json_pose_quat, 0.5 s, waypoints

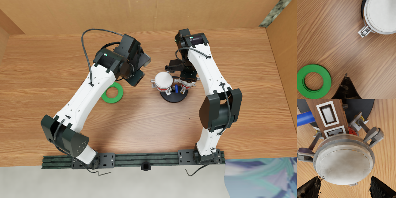R 358 -216 168, -2 -23 -97, 97 -25 4, 50. L 337 31 230, 25 -24 -94, -70 -71 0, 0. Camera 4 -19 907, 32 0 -95, -3 -100 -1
{"right": {"position": [0.358, -0.216, 0.168], "rotation": [0.085, 0.788, 0.605, -0.076], "gripper": 0.050}, "left": {"position": [0.337, 0.031, 0.230], "rotation": [0.065, 0.911, -0.373, 0.162], "gripper": 0.000}}

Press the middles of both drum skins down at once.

{"right": {"position": [0.357, -0.216, 0.186], "rotation": [0.049, 0.954, 0.297, 0.017], "gripper": 0.000}, "left": {"position": [0.352, -0.067, 0.204], "rotation": [0.068, 0.911, -0.370, 0.169]}}
